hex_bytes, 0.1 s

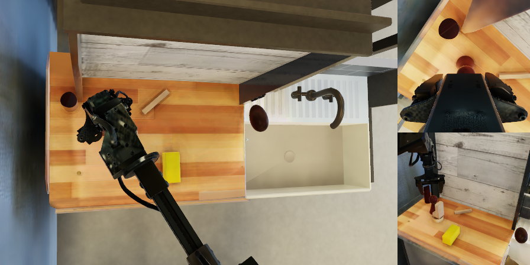R 24 606 47, -2 100 3, 76 -1 65, 56. Camera 792, 30 95 5, 95 -30 0

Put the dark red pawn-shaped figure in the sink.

7EC8168687FB7E4815000
